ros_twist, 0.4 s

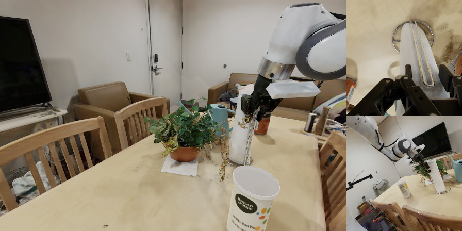R 634 -69 211, 25 -12 -96, 45 90 0, 44. Camera 359 493 443, 75 -55 -36, -60 -80 -1

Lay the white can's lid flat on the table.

twist: {linear: {x: -0.091, y: 0.085, z: 0.168}, angular: {x: 0.00, y: 0.03, z: 0.07}}
gripper: {position: 0.045}
